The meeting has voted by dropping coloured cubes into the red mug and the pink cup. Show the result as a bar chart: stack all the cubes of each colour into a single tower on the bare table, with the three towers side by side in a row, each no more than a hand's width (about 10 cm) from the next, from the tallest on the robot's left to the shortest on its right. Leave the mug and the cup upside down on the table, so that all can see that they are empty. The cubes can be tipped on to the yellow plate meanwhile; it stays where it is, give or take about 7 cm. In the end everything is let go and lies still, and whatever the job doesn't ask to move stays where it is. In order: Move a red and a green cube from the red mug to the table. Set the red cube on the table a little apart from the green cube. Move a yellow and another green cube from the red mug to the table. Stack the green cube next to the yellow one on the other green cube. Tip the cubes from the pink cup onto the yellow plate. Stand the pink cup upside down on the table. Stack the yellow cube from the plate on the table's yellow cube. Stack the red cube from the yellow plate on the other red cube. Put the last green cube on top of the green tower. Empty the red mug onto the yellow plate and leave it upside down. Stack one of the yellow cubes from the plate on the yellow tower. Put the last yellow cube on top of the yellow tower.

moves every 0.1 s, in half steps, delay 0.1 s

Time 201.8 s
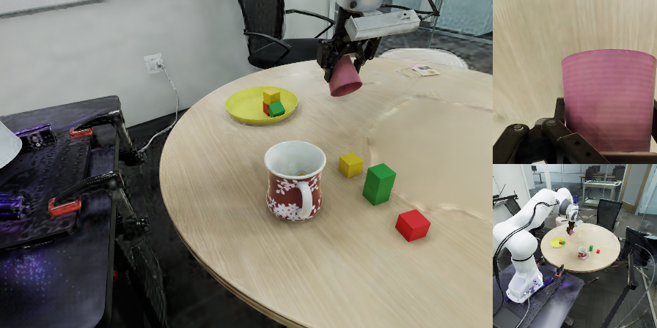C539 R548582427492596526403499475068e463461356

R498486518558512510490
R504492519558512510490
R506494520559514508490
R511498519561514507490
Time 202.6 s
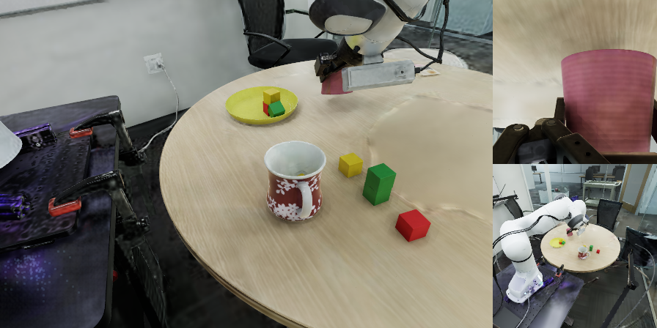C539 R545582429487571569401497484068e467472333

R522502511539514500490
R525502514533512499490
R527500515533512499490
R530502511530512498490
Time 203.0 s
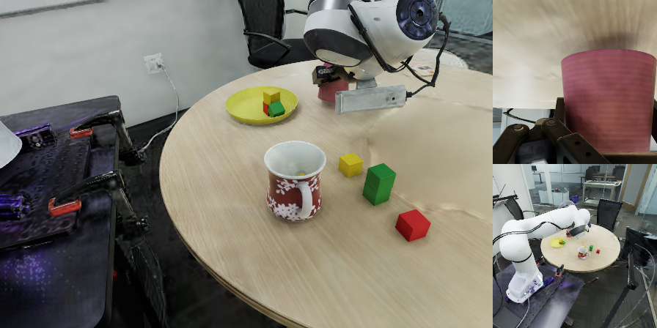C539 R544584430488558580401498487068e467481326

R529500507525510497490
R528496502518508497490
R528490502513508498490
R527484503510506498490
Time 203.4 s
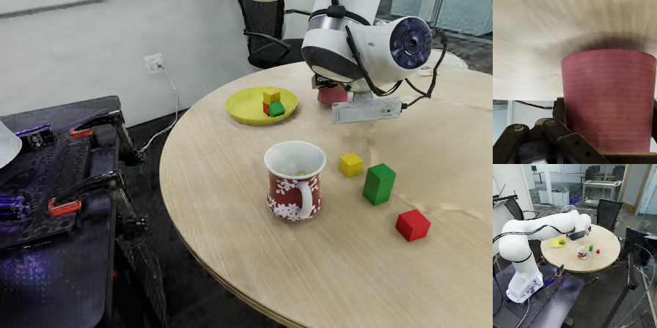C539 R544586431490552585401498490068e467486323

R527484503509506496490
R526486502509506496490
R520490498508504497490
R513496498
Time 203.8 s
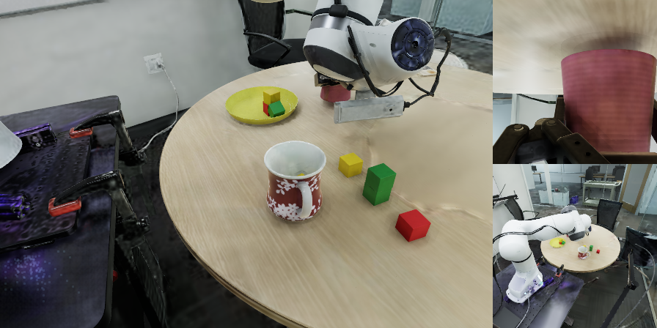C539 R547584432492550586400500491068e467487323

R504500499
hold
hold
hold
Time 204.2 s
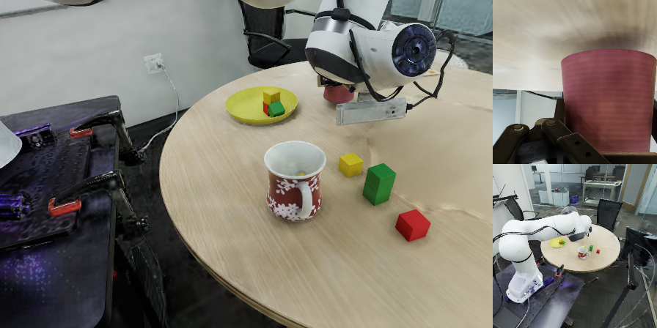C539 R548584431494548587400500493068e467488323

hold
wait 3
R498512497
R498526497
R498526497
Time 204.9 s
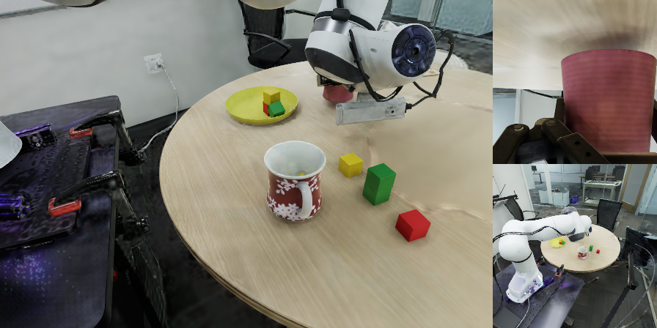C539 R548584432493548588400500492068e467489323

R499526498
R499520498
R502514499
R502510499
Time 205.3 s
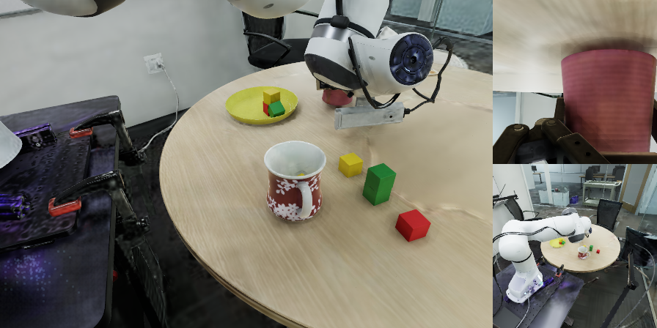C539 R547587431493547588400500492068e466490323

R500508500
R500510500496498501519
R498508501496498501519
R500506500497500500519
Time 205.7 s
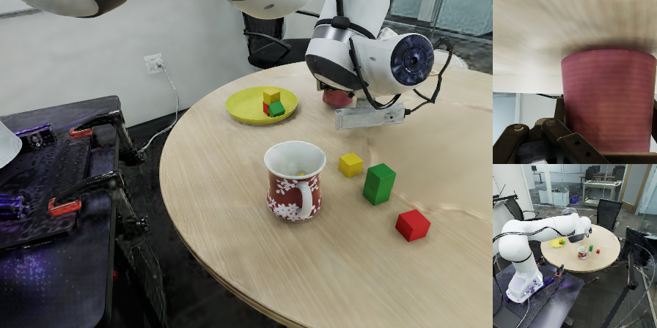C539 R548587431493548588400500492074e467490324

R499504498498500501513
R500502497498500501505
hold
hold
